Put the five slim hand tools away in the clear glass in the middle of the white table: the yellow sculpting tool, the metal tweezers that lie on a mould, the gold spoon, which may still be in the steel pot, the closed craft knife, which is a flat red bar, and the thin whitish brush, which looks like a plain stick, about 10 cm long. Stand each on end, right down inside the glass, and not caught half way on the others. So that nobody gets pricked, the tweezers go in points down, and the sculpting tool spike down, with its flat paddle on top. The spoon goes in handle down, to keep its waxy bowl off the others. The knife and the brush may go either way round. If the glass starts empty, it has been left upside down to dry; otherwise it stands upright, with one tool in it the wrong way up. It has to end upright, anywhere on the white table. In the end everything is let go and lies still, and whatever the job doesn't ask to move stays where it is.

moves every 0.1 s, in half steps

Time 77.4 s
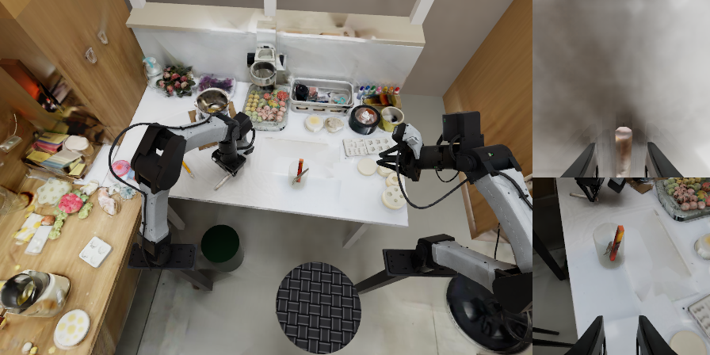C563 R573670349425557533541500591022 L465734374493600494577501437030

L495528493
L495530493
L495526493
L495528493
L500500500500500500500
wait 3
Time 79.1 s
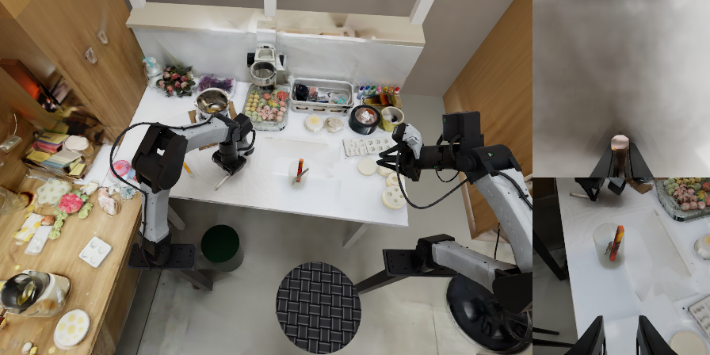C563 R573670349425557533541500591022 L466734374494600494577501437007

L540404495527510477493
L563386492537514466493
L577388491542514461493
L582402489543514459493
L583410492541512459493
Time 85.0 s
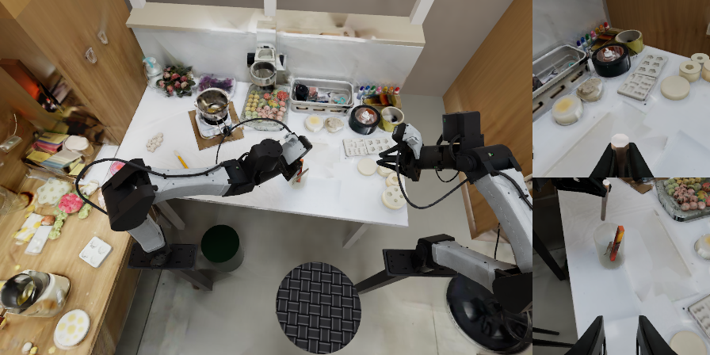C563 R573670349425557533541500591022 L527684364573535559557517420008

L504558489500506488493
L514558491500504488493
L520564492500504490493
L520572492499502494493
L516558491
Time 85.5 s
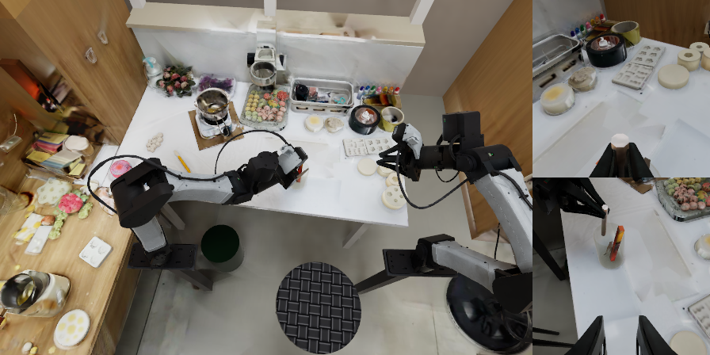C563 R573670349425557533541500591022 L527695363574532559557515419008

L517548487499504494493
L514540489499502494493
L512544490
L510546492
L507544493
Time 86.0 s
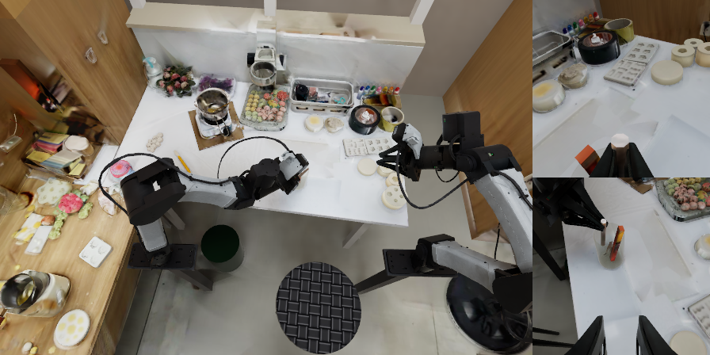C563 R573670349425557533541500591022 L529699362576530558556514419008

L505540495
L505542495
L505544493
L505544493
L503540493
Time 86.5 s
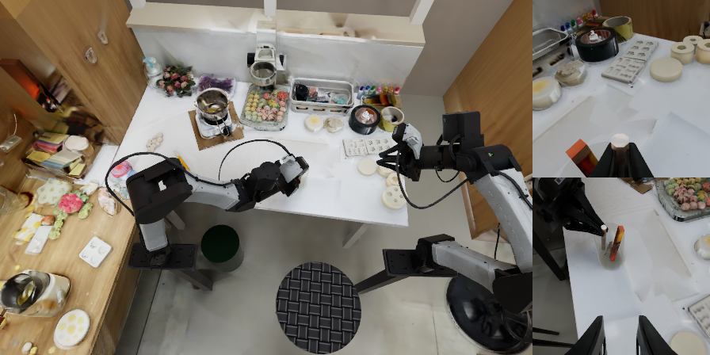C563 R573670349425557533541500591022 L529702361576530558557514419008

L503532494
L501528496
L503528496
L501530496
L501530496
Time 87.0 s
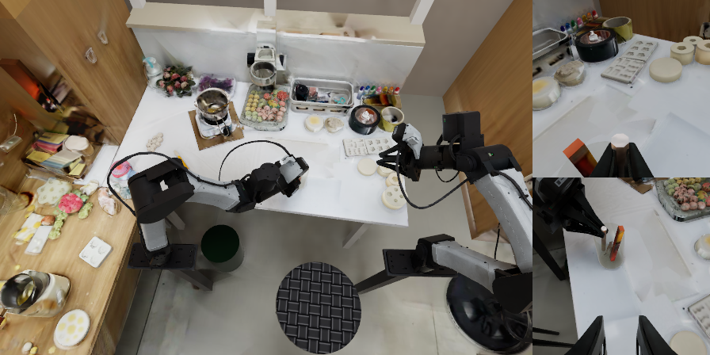C563 R573670349425557533541500591022 L529703361576529558557514419008

L501528496
L500518498
L502504498
hold
hold
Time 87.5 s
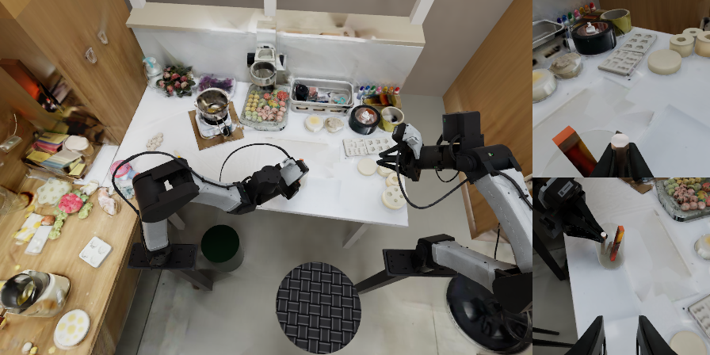C563 R573670349425557533541500591022 L529706361576531558557514419008

hold
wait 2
L500500500500500500514
L500500500500500500513
L500500500500500500510
hold
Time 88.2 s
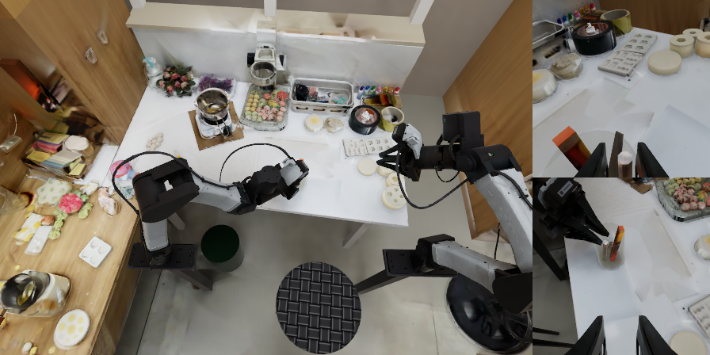C563 R573670349425557533541500591022 L529706361576531558557514419019

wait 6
L491490494
L482480488
L458460477498498502500
L437434469496496499500
L420436480486488499500
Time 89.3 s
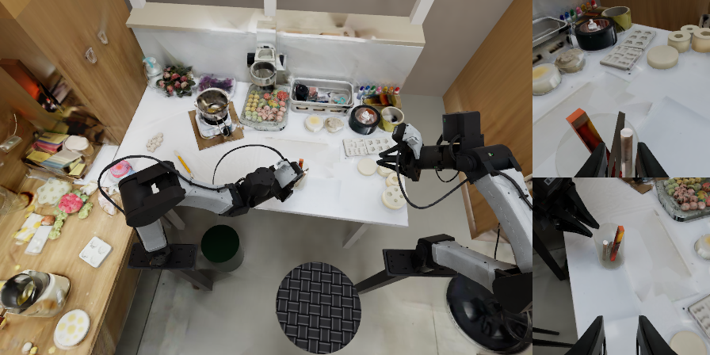C563 R573670349425557533541500591022 L523701357575532558557513419019

L413458497475480501500
L408502515462474509500
L400534523455470514500
L392546532450466515500
L390544530448466514500
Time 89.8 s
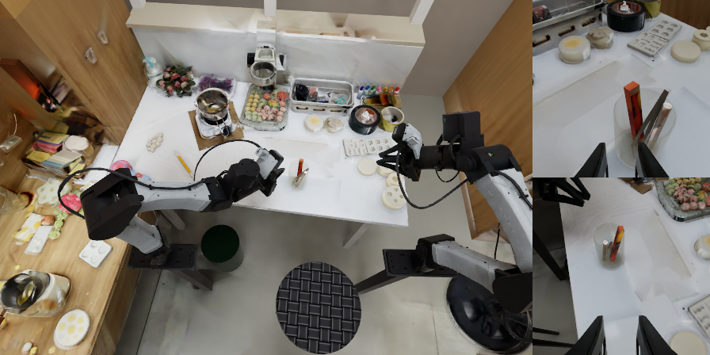C563 R573670349425557533541500591022 L508698360565544562570498428019

L393540524449466512500
L397536519447468510500
L401532517447470508500
L403522518448470506500
L435506508463480503500
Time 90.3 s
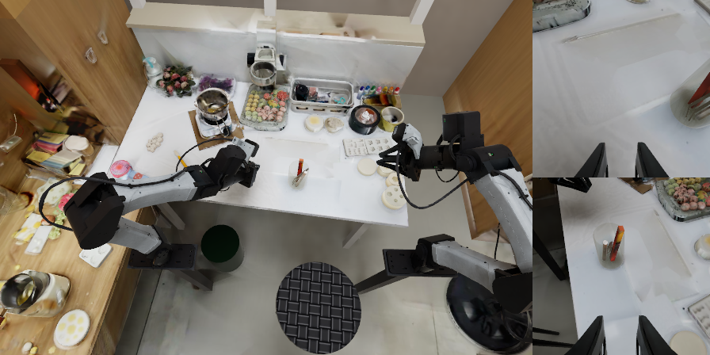C563 R573670349425557533541500591022 L488706367547566559585485450019

L438502504463482501500
L432504505461480503500
L444498507469484502500
L437496510467480502500
L434500505463480501500
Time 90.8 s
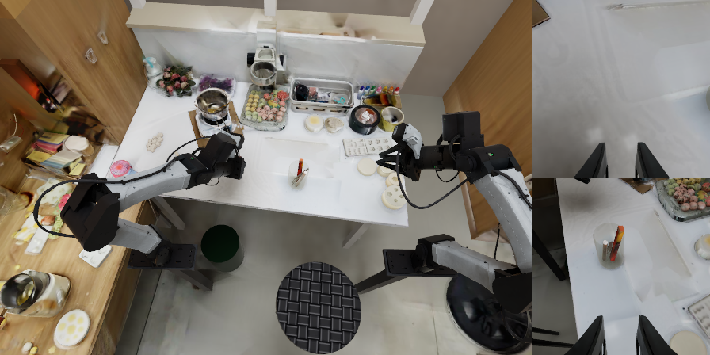C563 R573670349425557533541500591022 L477709371538577551591479465019

L446498504469484500500
L437504508465480501500
L432512505459480502500
L420516513453474503500
L411516515450470505500
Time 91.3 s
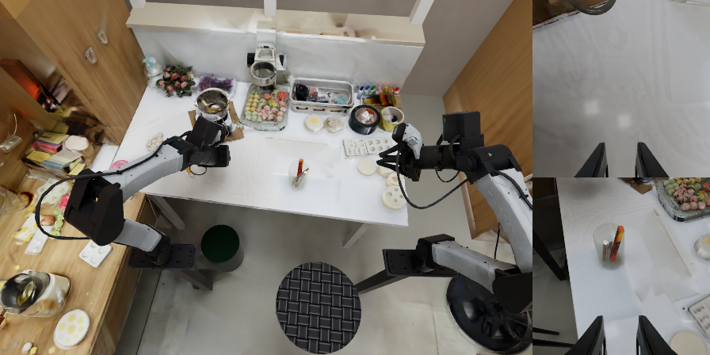C563 R573670349425557533541500591022 L463710377528587541596475487019

L415518508448472504500
L416518504447472502500
L414518502445472501500
L414516500445472501500
L417514498445472500500
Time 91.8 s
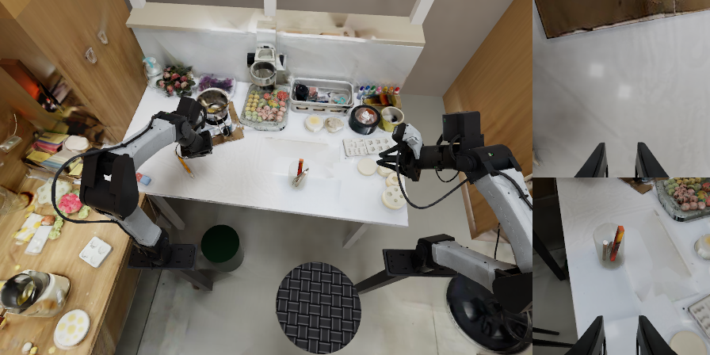C563 R573670349425557533541500591022 L446715385519596521596478515019

L418512494445472500500
L418510492443472499500
L418510490443470499500
L423508487443472499500
L430504480445474498500
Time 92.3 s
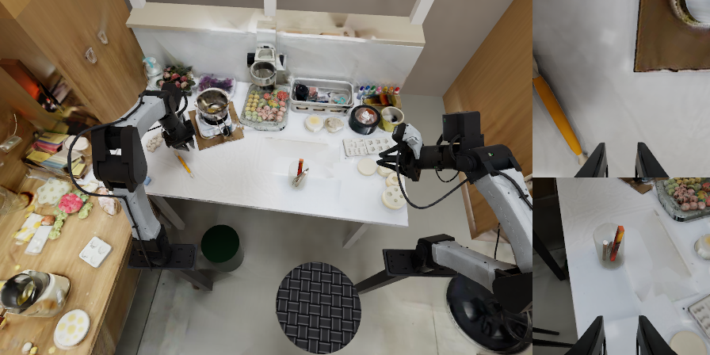C563 R573670349425557533541500591022 L429719393515599499591486539019

L446500473452478497500
L457494467458482498500
L466492465462484497500
L470490468464484497500
L471490470468486496500
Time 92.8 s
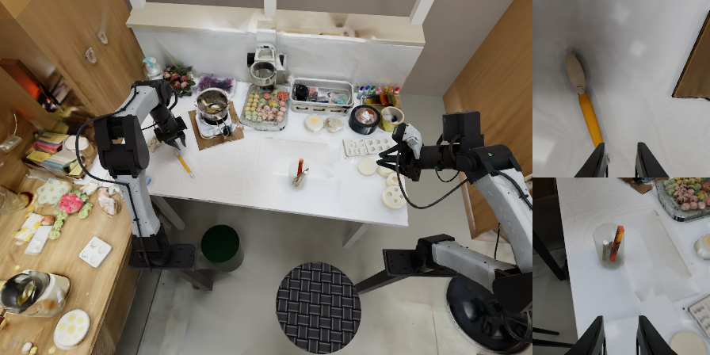C563 R573670349425557533541500591022 L421721395516598486586493550019

L476490469470488496500
L482490468472490497500
L484488468474490497500
L482490468474490497500
L479490470474488497500
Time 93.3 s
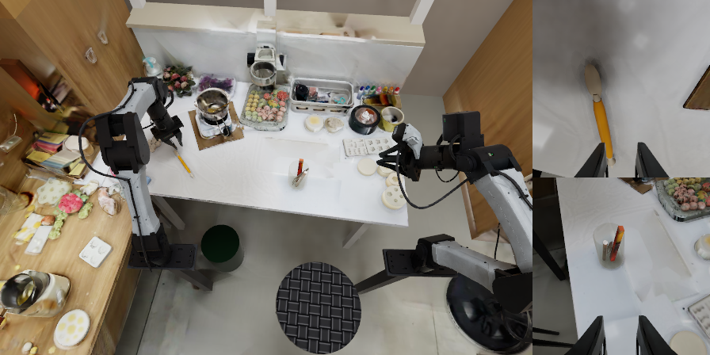C563 R573670349425557533541500591022 L417722396516597480584497554019

L484488468476490497500
L490488467478492496500
L495486464480494496500
L496484467482496497500
L496486467482496497500
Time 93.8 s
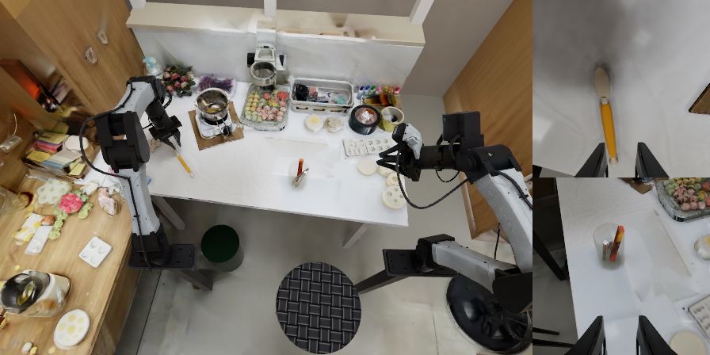C563 R573670349425557533541500591022 L416722396517596478583498556019

L496486469484496497500
L497488471484496497500
L499492473486498497500
L502494480490498498500
L505496487494500499500
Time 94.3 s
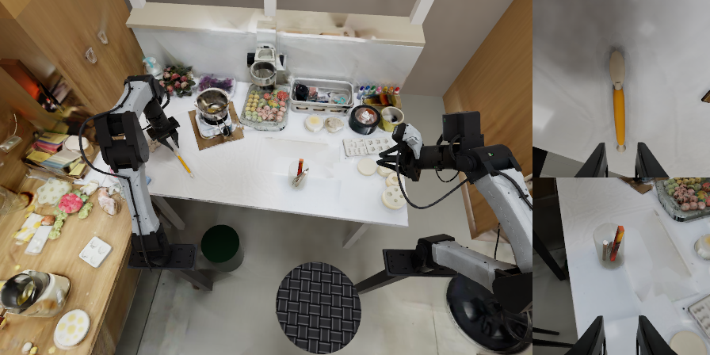C563 R573670349425557533541500591022 L415721393518595473582501557019

L503498493
L503500496
hold
hold
hold
L503516496500500500510
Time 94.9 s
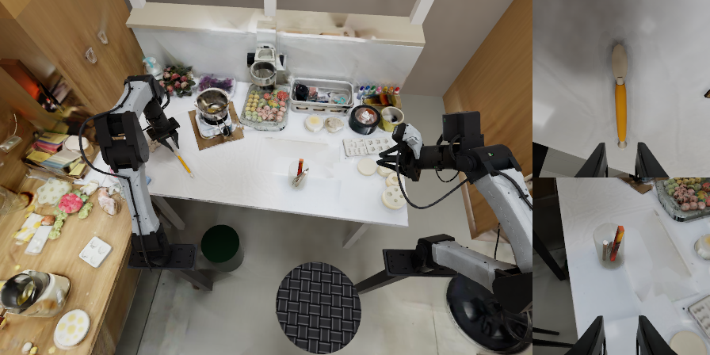C563 R573670349425557533541500591022 L416720392518594471582502557021

L505530493500500500510
L508544491502500500506
L509546496
L507538505510500500500
L506528513512500500500
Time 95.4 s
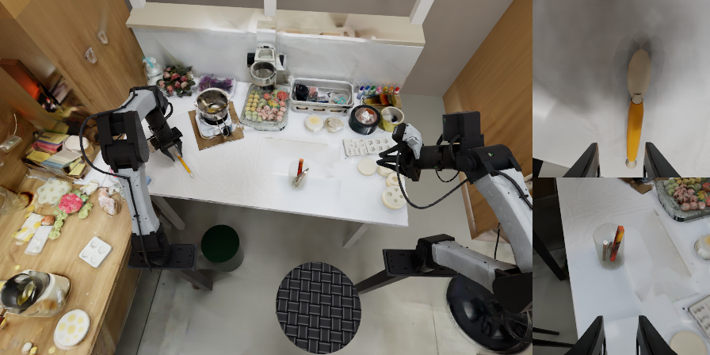C563 R573670349425557533541500591022 L416729388519593467581504558028

L505520517512500500500
L503516517512500500500
L504514513510500500500
L504516511508500502500
L504516511508500502500
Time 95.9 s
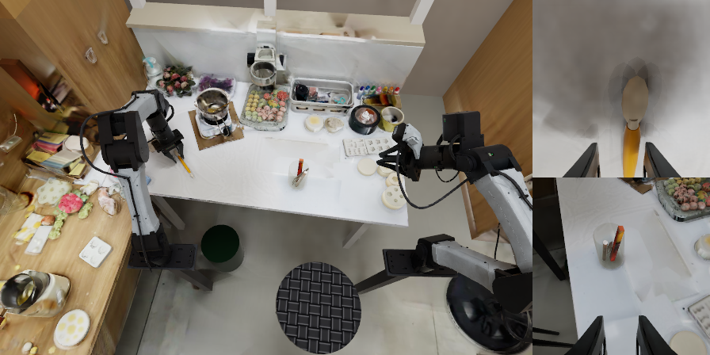C563 R573670349425557533541500591022 L416733389519593470581503559028

L502516511506500501500
L502514509
L502510509
L503510507
L503508505
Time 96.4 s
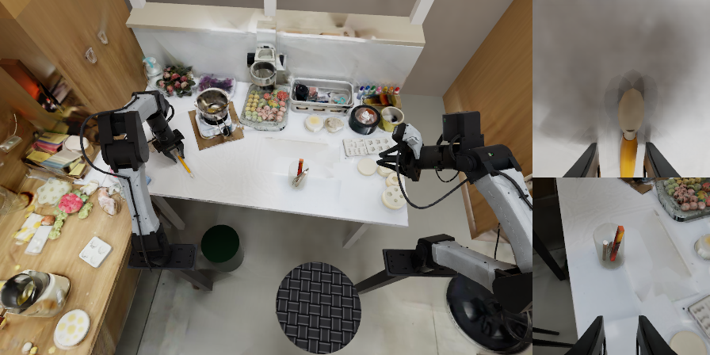C563 R573670349425557533541500591022 L416733389519594471581502559028

L504508503
L504508503
L504508503
L504506503
L504504503
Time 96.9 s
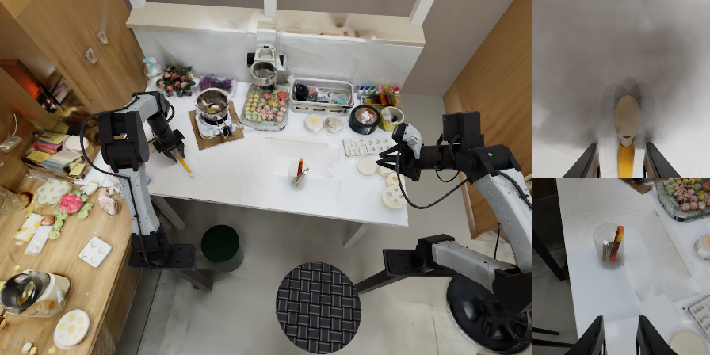C563 R573670349425557533541500591022 L416734390519594472581501559028

hold
hold
hold
hold
L498500498500500500471
L498500498500500500471
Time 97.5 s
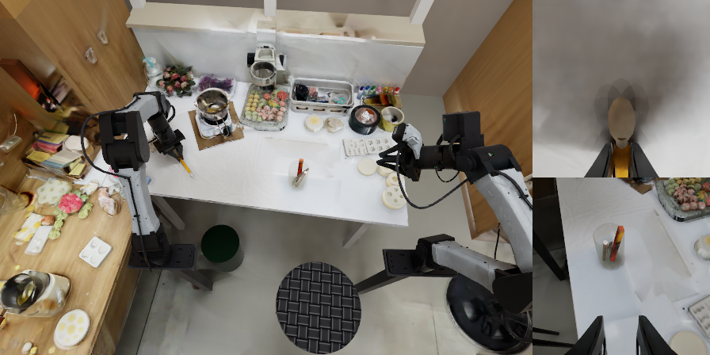C563 R573670349425557533541500591022 L417734390519594472581501559010

L498500498500502500488
L498500498500502500492
L498500498500502500492
L498500498500502500492
L500472498506504501492
L505444497512508502492
L539422489526516503492
L572402487540524506492
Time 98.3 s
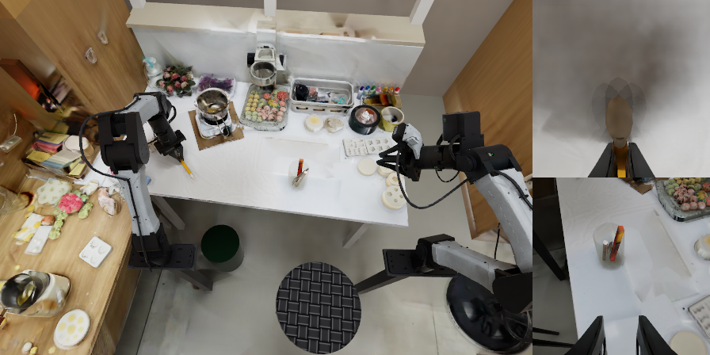C563 R573670349425557533541500591022 L420731387518595474583500556009

L589398491548526505492
L587410505550522506492
L573430510546516505492
L565440511542512504492
L565438511542510504492
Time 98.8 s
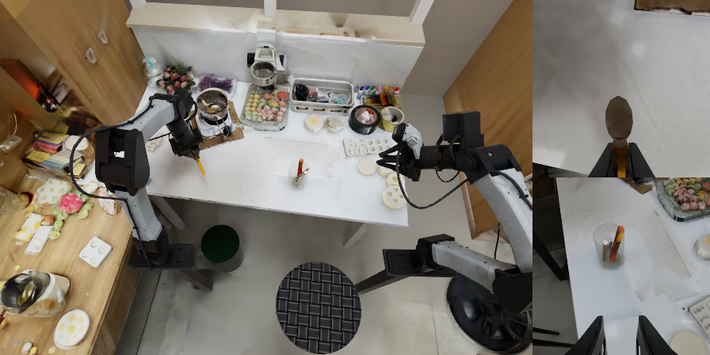C563 R573670349425557533541500591022 L438719383513599493592491539009

L569432511546512503492
L571426510546512503492
L571426510546512503492
L571426510546510503492
L569428509547510501492
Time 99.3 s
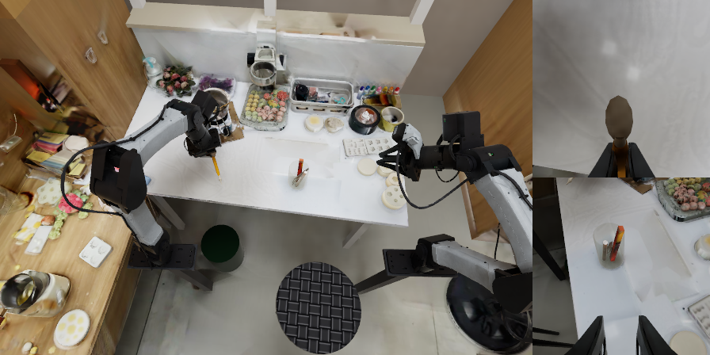C563 R573670349425557533541500591022 L452710380511599510596487525009

L570428507547510501492
L569424509547510499492
L571422512547510499492
L571420512547508499492
L571416512547508497492
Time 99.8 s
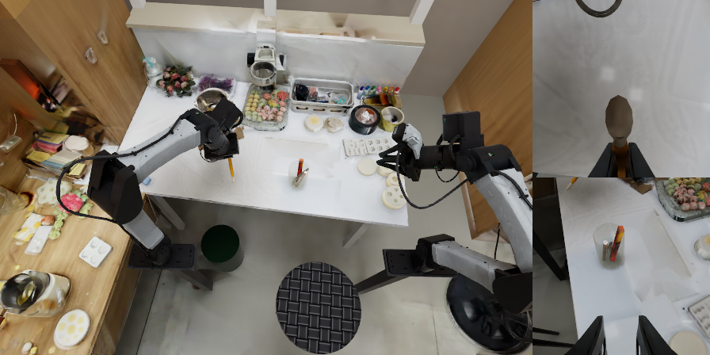C563 R573670349425557533541500591022 L469703375509596528599488508009

L575408514550510495492
L578398517553510492492
L582390520555510490492
L582388520555510488492
L582388518553510488492
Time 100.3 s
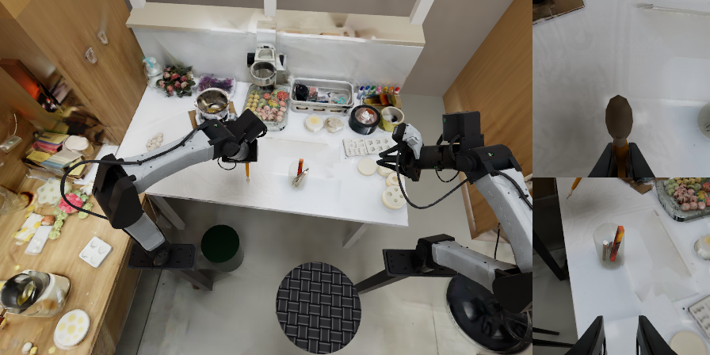C563 R573670349425557533541500591022 L482696372511589543599491493009

L580390518551510488492
L582392516551510490492
L584398516551510490492
L585406514548512493492
L585408512548512493492
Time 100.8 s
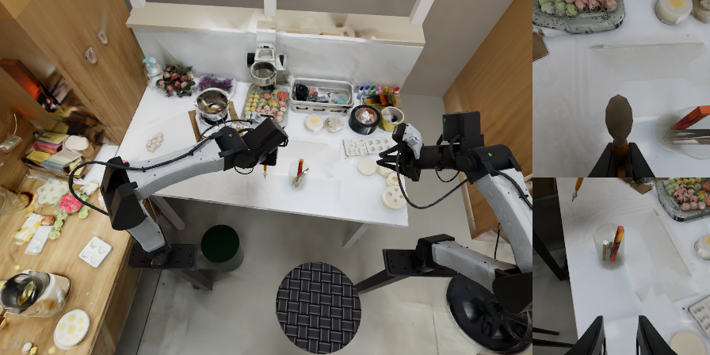C563 R573670349425557533541500591022 L499684369519577561597494478009

L585404512548512493492
L586400511549514491492
L588410509549514491492
L584422508547512491492
L580432507543510490492
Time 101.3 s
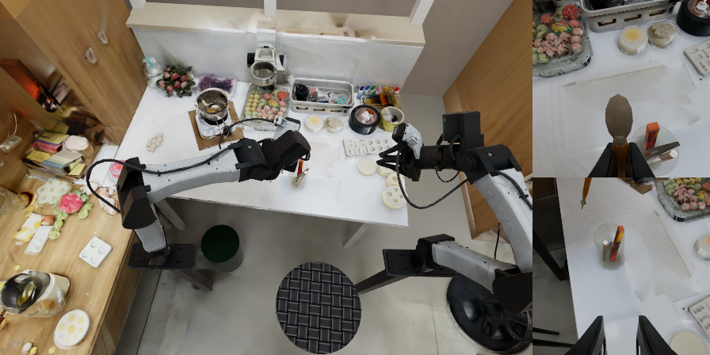C563 R573670349425557533541500591022 L513678366525565572594501466009

L567434511537508489492
L557438513531504486492
L546440513528502483492
L542444512525502485492
L537450511521500484492
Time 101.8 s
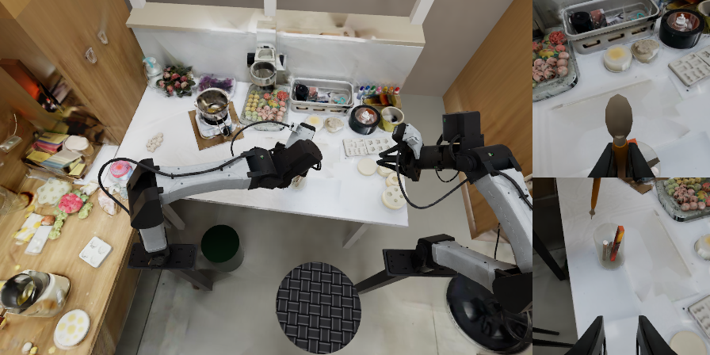C563 R573670349425557533541500591022 L523678365530555578591507460009

L533456510519500485492
L531460510517500487492
L529464508517500487492
L529466506517500487492
L523464507515500487492
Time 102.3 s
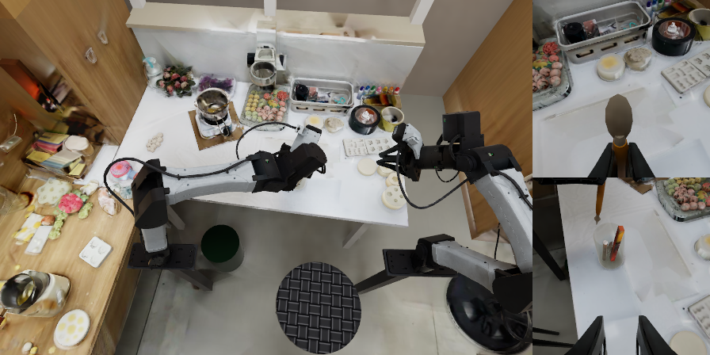C563 R573670349425557533541500591022 L527678365532552579590508458009

L517466507512498488492
L510466510512496490492
L508466510510496490492
L508466510510496490492
L509466508510498490492
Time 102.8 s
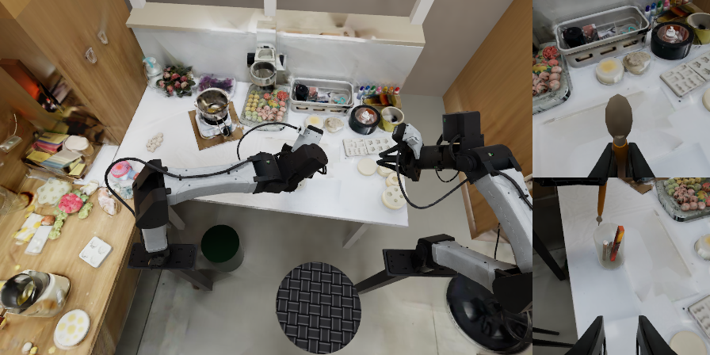C563 R573670349425557533541500591022 L528677365532550581591508458009

L509468508508498489492
L507474503506498491492
L504480503503498494492
L502486500
L502488500
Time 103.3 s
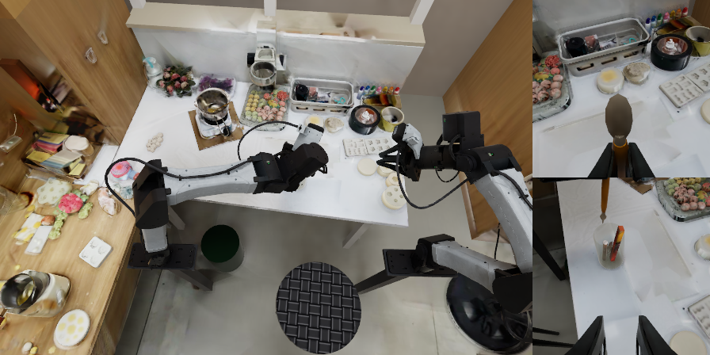C563 R573670349425557533541500591022 L528674366533546582591507460009

L502490500
L502494500
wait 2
L498504498
L498504500
L498504500
L498504500
